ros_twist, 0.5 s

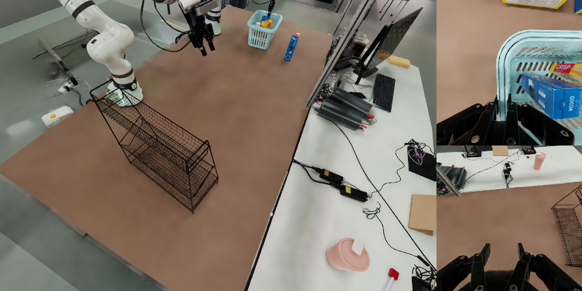R 441 -374 379, 52 -7 -85, -12 -99 0, 58. L 403 773 171, 0 -8 -100, 9 -99 8, 19. Camera 860 -1146 865, -22 54 -81, 88 47 7

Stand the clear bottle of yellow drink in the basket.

right_twist: {linear: {x: 0.000, y: 0.000, z: 0.000}, angular: {x: 0.00, y: 0.00, z: 0.00}}
right_gripper: {position: 0.058}
left_twist: {linear: {x: -0.001, y: 0.000, z: 0.000}, angular: {x: 0.00, y: 0.00, z: 0.00}}
left_gripper: {position: 0.000}
